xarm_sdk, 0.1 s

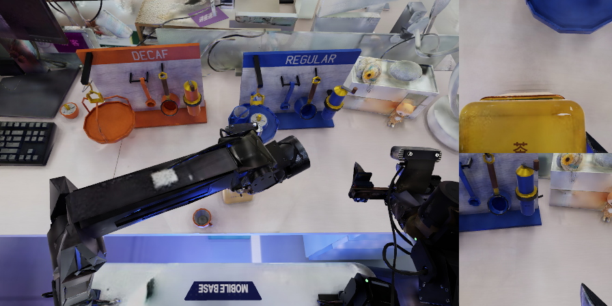R 245 -322 219, 89 0 -45, -1 -100 -2, 85. L 266 -45 153, 48 6 -87, 13 -99 1, 83. Camera 0 -5 716, 48 -2 -88, 1 -100 2
right.set_servo_cartesian([245.2, -322.3, 218.7, -177.9, -63.4, -2.4])
right.set_gripper_position(827)
left.set_servo_cartesian([266.1, -45.3, 153.1, 179.7, -29.2, 7.6])
left.set_gripper_position(810)

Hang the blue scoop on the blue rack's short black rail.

right.set_servo_cartesian([235.4, -326.2, 209.0, -180.2, -64.9, 1.1])
right.set_gripper_position(847)
left.set_servo_cartesian([266.9, -40.5, 154.0, 180.9, -30.1, 7.4])
left.set_gripper_position(664)
